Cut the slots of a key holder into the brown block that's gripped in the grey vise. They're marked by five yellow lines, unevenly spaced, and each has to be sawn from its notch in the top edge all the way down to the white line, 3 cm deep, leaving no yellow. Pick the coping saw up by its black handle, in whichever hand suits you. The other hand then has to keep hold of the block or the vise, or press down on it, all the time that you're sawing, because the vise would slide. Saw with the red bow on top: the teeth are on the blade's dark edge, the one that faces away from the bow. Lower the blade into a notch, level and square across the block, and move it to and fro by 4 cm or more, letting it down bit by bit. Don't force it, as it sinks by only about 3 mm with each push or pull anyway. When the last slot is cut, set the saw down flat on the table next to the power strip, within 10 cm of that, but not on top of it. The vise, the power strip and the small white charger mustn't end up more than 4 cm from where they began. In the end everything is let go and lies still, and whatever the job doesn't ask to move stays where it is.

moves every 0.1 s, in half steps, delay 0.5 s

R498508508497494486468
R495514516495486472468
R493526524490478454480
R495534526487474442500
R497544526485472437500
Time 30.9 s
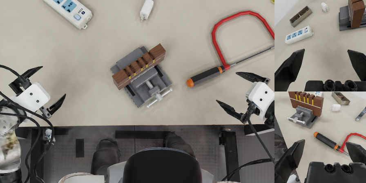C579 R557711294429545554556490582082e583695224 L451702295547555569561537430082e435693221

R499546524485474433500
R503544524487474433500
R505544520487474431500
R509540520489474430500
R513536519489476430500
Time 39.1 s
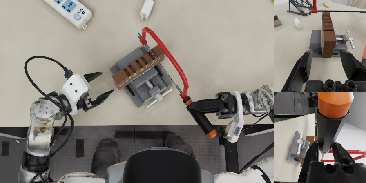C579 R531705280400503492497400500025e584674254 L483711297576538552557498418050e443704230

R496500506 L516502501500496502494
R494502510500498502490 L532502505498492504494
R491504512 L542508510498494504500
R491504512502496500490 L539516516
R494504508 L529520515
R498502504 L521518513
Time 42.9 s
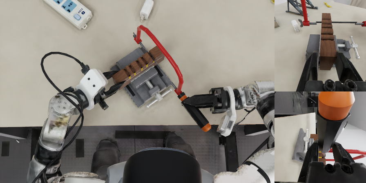C579 R529712284400500491500400501025e578680260 L491713301574539555560499420026e446707235

R549508434 L502504498
R528512445 L502504498
R490508500 L500504498
R460510546 L500504498
R459512560496500496490 L502504498
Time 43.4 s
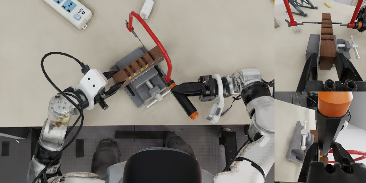C579 R524713291400500491500400502025e571684265 L491713301574539555560499420026e446707235

R470512545494502494490 L502504498
R512510491494502494490 L500504498
R544508448494502494490 L500504498
R547504434496500496490 L500504498
R532506447496498494490 L500504498
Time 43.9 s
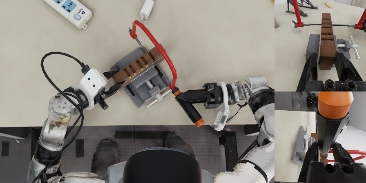C579 R524714289400500490500400501025e575683262 L491713301574539555560499420026e446707235

R490506500 L500504498
R464508546 L500504498
R458512558 L500504498
R476514547496502494490 L500504498
R516510493496504494490 L500504498
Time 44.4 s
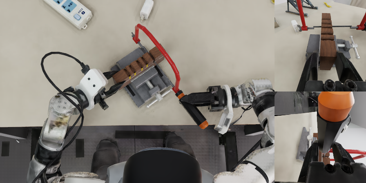C579 R528715285400502492498400504025e576683261 L491713301574539554560499420026e446707235

R544506448498502494490 L500504498
R549498434 L500504498
R532502445 L500504498
R490506498e496512500 L500504498
R460508544e452522538 L500504498
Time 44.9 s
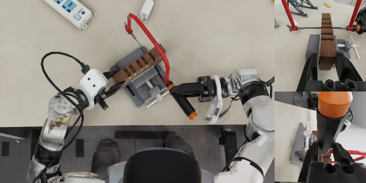C579 R522715292400502491498400505025e570684266 L491713301574539554560499420026e446707235

R459512560
R474508551498502494490
R493508524500504496490
R500506508502502498490 L500504498
R510480496506502502490
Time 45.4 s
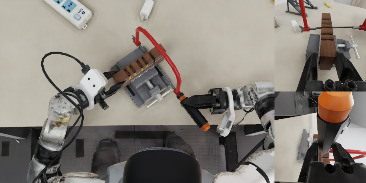C579 R527715286400502491498400505025e577683260 L492713301574539554559499420026e446707235

R514458489510500504490
R515436477506500506490 L500504498
R519428473504502506490
R520446463500502506490
R518468457
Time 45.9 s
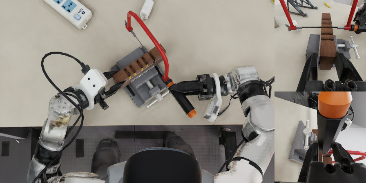C579 R522715293400502491497400504025e569685266 L492713301574539554559499420026e446707235

R497496442
R483510439
R482506459
R487496485
R496494500
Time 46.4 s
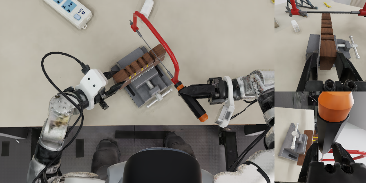C579 R527705288400502493498400501025e579680259 L492713301574539554559499420026e446707235

hold
hold
L500504500
hold
L500504498
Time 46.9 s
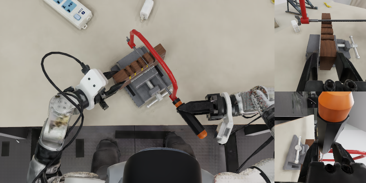C579 R525706279400501491499400502025e583680253 L492713301574539554559499420026e446707235

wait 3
R500512498502502500490
R502526496504504500490
R502532498502502498490
R500530498498500496490
R479524533
R459518562
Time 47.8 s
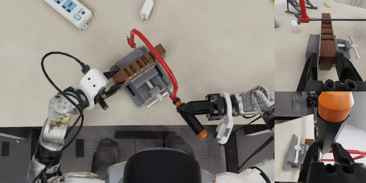C579 R525706279400500492500400501025e583680253 L492713301574539554559499419026e446707235

R455518564498498494490 L500504498
R472518549498500492490
R510516494498500494490
R540516448500500494490
R543512432
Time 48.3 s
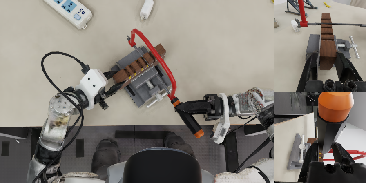C579 R523710282400499493501400501025e582683254 L492713301574539554559499419026e446707235

R532512449502498494490
R492510502
R460512546
R457514560
R472516547496500492490 L500504498
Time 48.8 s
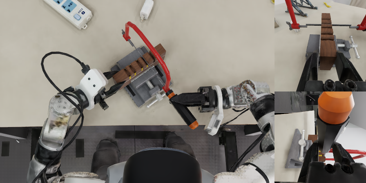C579 R523712284400500494500400502025e578685258 L492713301574539554559499419026e446707235

R512518493496500494490
R542516448
R547514434 L500504500
R530512447502496494490
R490510502502496494490
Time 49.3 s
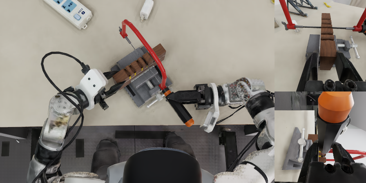C579 R519712288400499493501400500025e576685259 L492713301574539554559499419026e446707235

R462510546500496494490
R455514560498498494490
R470516547494500492490
R510514492494500492490
R542512448496500492490
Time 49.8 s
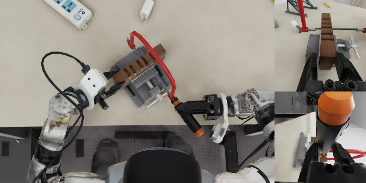C579 R525714281400500494500400501025e580685255 L492713301574539554559499419026e446707235

R543508432498498494490
R532508449498498492490
R488504503498496496490
R460508546
R457512560
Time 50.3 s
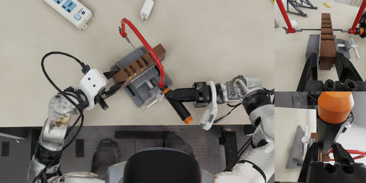C579 R520714287400500494499400503025e574686261 L492713301574539554559499419026e446707235

R470516545496500494490
R510512492496500494490 L500504498
R540506448498500494490
R541500432
R526500445502494496490
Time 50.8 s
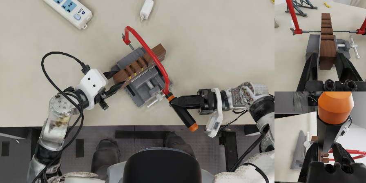C579 R520714286400501493498400503025e578685258 L492713301574539554559499419026e446707235

R488504501
R460508546
R457514560
R468512547
R487510525498500498490
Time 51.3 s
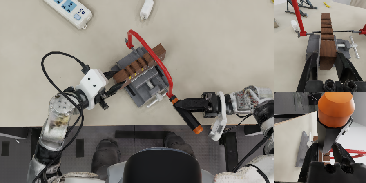C579 R525715282400503495497400505025e579685256 L492713301574539554559499419026e446707235

R496506510502500498490
R506482496506500500490
R507458488510498502490
R513438479508500504490
R513428473504498504490
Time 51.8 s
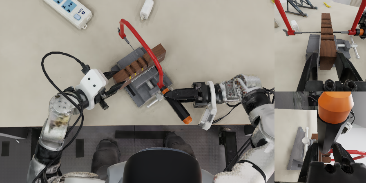C579 R518715289400502493498400504025e574686262 L492713301574539554559499419026e446707235

R518446463
R516468455
R506500446
R494514446
R489512466e509514474
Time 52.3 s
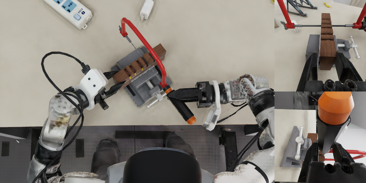C579 R520709287400503494497400500025e577683259 L492713301574539554559499419026e446707235

R491504486e503512488
R496498500
hold
R498502496
R498502496
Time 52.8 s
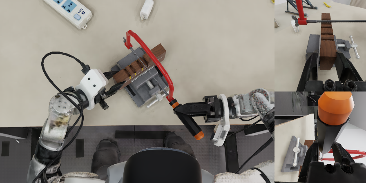C579 R523706277400501493499400502025e584680251 L492713301574539554559499419026e446707235

hold
hold
hold
hold
hold
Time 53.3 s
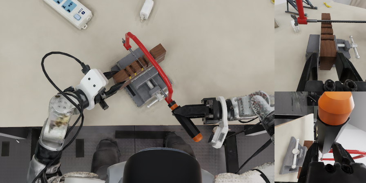C579 R522706277400501493499400500025e584681250 L492713301574539554559499419026e446707235

R500514498500504502490
R500526496500506502490
R500530498498504500490
R500526502498502498490
R481522533
R459516564
R459514564
R474512551496502496490
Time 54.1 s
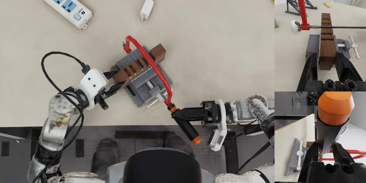C579 R522708276400500494500400501025e584683250 L492713301574539554559499419026e446707235

R512512495496502496490
R542512452
R545510436
R534512450502500494490
R494510504
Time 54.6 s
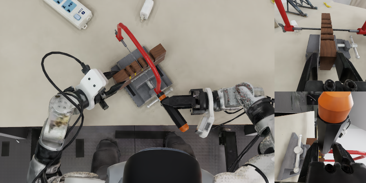C579 R515711285400500494500400500025e578687256 L492713301574539554559499419026e446707235

R466510550
R459514562
R472516547496502496490
R512516493498502496490
R542512452
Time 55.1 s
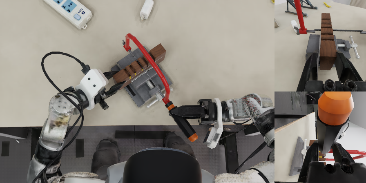C579 R521712278400500496500400502025e582686251 L492713301574539554559499419026e446707235

R549510438
R534512448502498494490
R494508506
R464508550
R461512564496500494490
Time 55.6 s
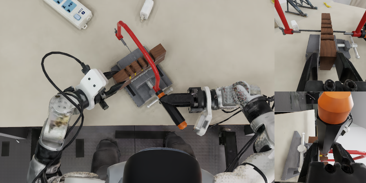C579 R516713284400499496501400502025e576688258 L492713301574539554559499419026e446707235

R472512549492502494490
R512510493492502494490
R540508450496502494490
R547504438498500494490
R532504449498498494490
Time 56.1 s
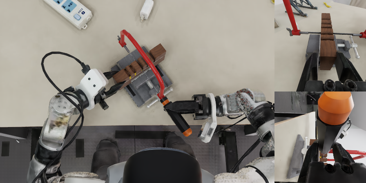C579 R517714283400500494500400500025e579688254 L492713301574539554559499419026e446707235

R496504504
R464506548
R459512564498502494490
R470512549496502496490
R512508495496502496490
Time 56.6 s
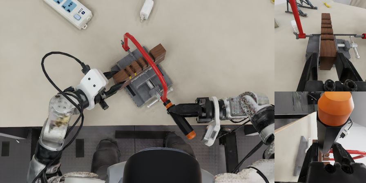C579 R521715279400501496498400504025e580687253 L492713301574539554559499419026e446707235

R544504452
R549500436
R530500447
R492502502
R464506550
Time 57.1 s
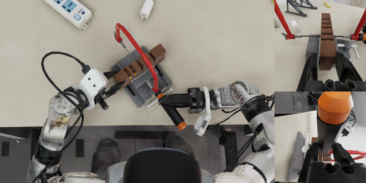C579 R515715286400502495498400504025e576689258 L492713301574539554559499419026e446707235

R459510564
R472510551496502496490
R491508526498502498490
R499504512502502500490
R508480498506502502490
